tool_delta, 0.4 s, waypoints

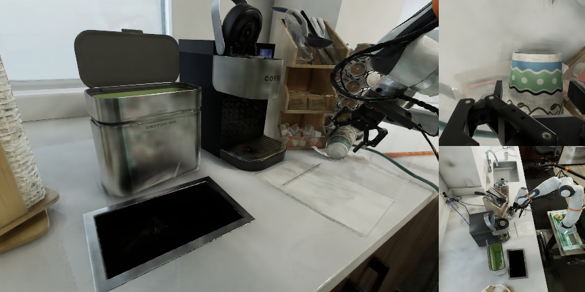R 404 273 657, -36 91 19, -81 -41 42, 83. Camera 319, 2 41 91, 100 -5 0

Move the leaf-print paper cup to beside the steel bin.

R502502520500499500500
